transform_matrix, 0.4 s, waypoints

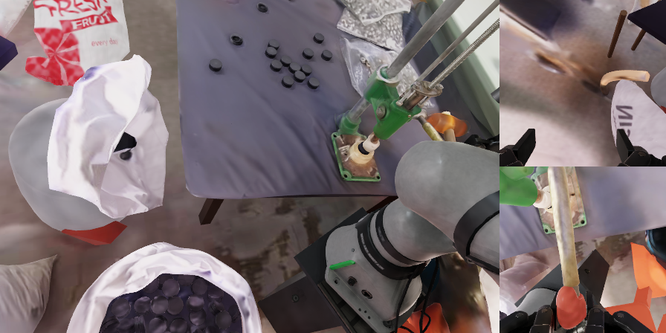R 23 -687 203, 12 25 -96, -66 -71 -26, 30. L 349 534 395, 47 0 -89, -1 -100 0, 89. Camera 84 5 690, 26 -50 -82, -56 -77 29
right matrix: 0.744 -0.657 0.118 0.023 -0.663 -0.706 0.250 -0.687 -0.081 -0.264 -0.961 0.203; gripper: 0.030
left matrix: 0.885 -0.013 0.465 0.349 -0.013 -1.000 -0.003 0.534 0.465 -0.003 -0.885 0.395; gripper: 0.089

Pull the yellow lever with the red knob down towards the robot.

right matrix: 0.742 -0.663 0.103 0.022 -0.662 -0.699 0.270 -0.687 -0.107 -0.269 -0.957 0.162; gripper: 0.006
